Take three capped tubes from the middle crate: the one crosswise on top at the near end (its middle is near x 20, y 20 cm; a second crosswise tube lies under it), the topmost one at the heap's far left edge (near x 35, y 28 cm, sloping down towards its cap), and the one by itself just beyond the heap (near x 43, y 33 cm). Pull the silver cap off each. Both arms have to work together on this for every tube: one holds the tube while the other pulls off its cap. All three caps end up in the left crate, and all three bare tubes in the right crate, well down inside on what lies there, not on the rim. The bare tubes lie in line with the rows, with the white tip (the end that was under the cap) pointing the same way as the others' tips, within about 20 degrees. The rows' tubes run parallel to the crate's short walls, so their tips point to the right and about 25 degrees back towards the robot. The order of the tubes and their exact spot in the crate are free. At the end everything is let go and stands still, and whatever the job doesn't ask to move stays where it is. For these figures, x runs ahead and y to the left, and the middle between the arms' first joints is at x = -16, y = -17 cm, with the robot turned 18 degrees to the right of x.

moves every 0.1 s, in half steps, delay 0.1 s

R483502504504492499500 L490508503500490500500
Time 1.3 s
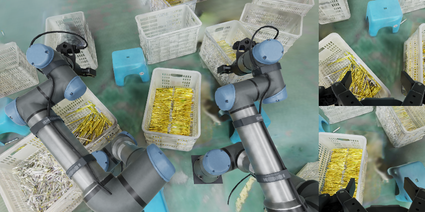C561 R583663387502588548600499498087 L407665386500588547600499502088

R465504505509484495500 L477518505498482502500
R430508512518468490495 L454538512495462503492
R407510515522456487495 L437550517494450503492
R388512519527448484491 L425560520494438503487
R384512518527446484500 L423562519492438503494
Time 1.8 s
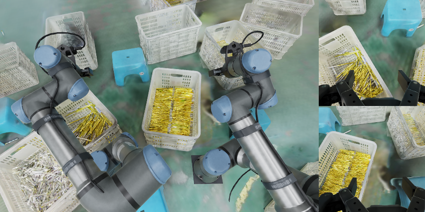C561 R567664389494580559597490523082 L396673388485589542595501532079

R382514518529446484492 L423564519491436505488
R382514518529446484500 L422564521491436505493
R384514518529446484493 L420564521493434505489
R382512518527446482500 L421564519494434503494
R382514518527446482493 L423562519494436503489
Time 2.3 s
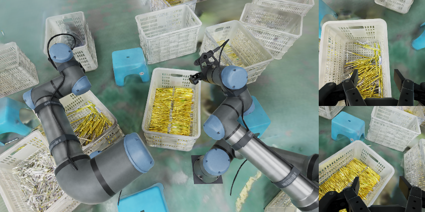C561 R543667393478569569579471554072 L379686392465591525570507571065

R381514515527446482500 L423560519491436505493
R383516516529446484492 L422560521491436505488
R383516516529446484500 L423560519493434505494
R382516518527446484492 L423560519493436505488
R383516516527446484500 L423562519493436505494
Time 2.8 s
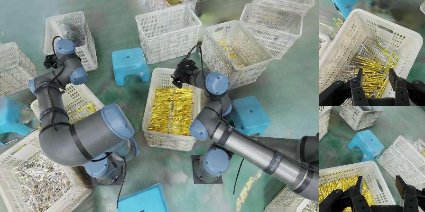C561 R516670397456557569545448572062 L362701397456590498524514596049

R383516516527446484492 L423570517491438505489
R383514516529446484500 L425576514494438503494
R382514518529448482493 L428590508494446503491
R383514516529448484500 L431600504495450503495
R385514516527446484493 L438618495495462503493
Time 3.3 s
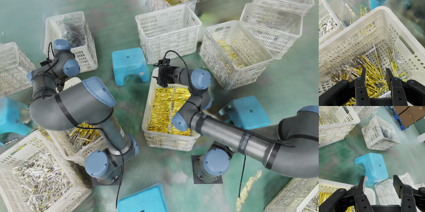C561 R486674401434550556501426568051 L343721400462588471473520594034

R385514516527446484500 L443624490495468503500
R385514516529446484492 L454634481498480502500
R383514516529446484500 L461640478498486500500
R385514516529446484492 L469644473500494500500
R385516516527446484500 L472646472
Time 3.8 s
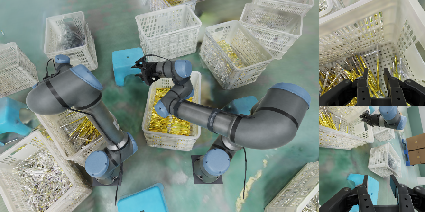C561 R461677404421549537469417546042 L333748397466586463458521588031

R385518514527446484493 L474646470
R385516516527446484500 L472646470
R387516514529448484493 L474640470
R389516513527450484500 L476634470
R416514508520460487495 L483604477
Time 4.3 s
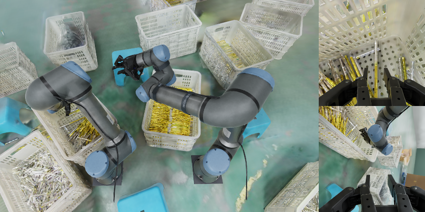C561 R435680408417555513446416508033 L327781390466586463457521588031

R438510507516470490500 L488576484
R471506504506486497500 L493536491
R486502500 L497516495
hold
hold
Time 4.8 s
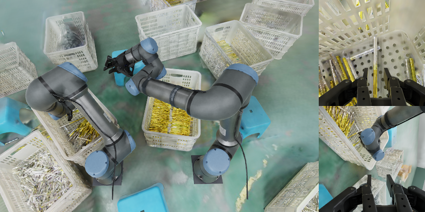C561 R425682409419558504442419492030 L325793388466586463458521588031

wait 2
L493520493
L488538488498504500500
L480556481
L479560479
L482546481
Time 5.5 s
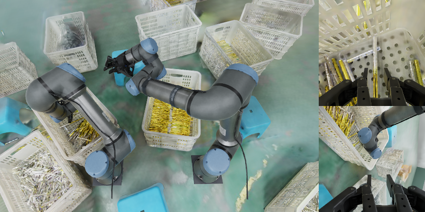C561 R425682409419558504442419492030 L323801386465586463459522589031

L488528488
L494510497502502500470
L496506499502502500470
L498502500500500500472
L500502498500500500487
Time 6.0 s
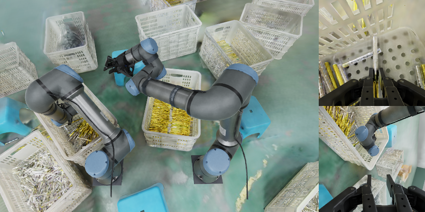C561 R425682409419558504442419492030 L320806384465586464460521589012

L504490501500500500490
L507480505500500500490
L516444516498498498490
L523416525
L527376526500494498490
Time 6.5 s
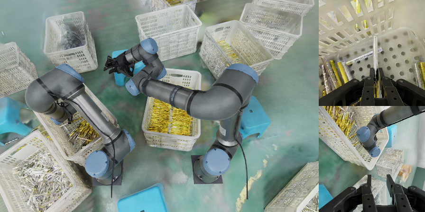C561 R425682409419558504442419492030 L323800385466586463459522589011

L527360520499488496490
L526344514497482492490
L525344512497482490490
R482514501 L527346506497478490490
R465526503 L532350504497476490490
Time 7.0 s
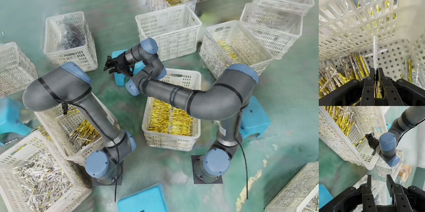C561 R424682409419558504442419492030 L330764388477587457450528582011

R435548505 L546360502494468485490
R419560505 L559370498495464481490
R404570505 L576394493491454477490
R404570505 L587410488491450475490
R404570507 L595434485488444470490
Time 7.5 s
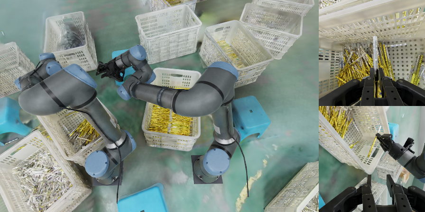C561 R406695410419558504442419492030 L344737387507585448433542561011

R406570505 L600446482490442470490
R406570505 L600458482488442470490
R406570505 L598462481490444470490
R423558505 L574468488491456477490
R439546504 L554476489494468483490
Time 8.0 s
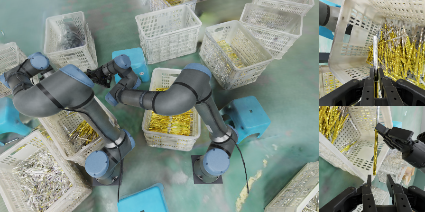C561 R385710411419558504442419492030 L366727383549574454426563524011

R469524502 L527490496497486494490
R486512502 L510496497500494498490
R500502502
hold
hold
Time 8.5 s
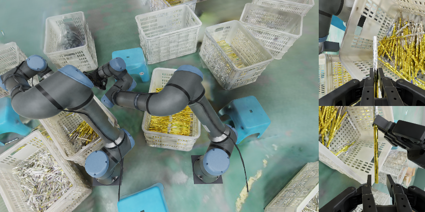C561 R381713411419558504442419492030 L370726383554572456427566519011

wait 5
R486510500
R472520500
R453532501
R443538500
R451534501
R466524499
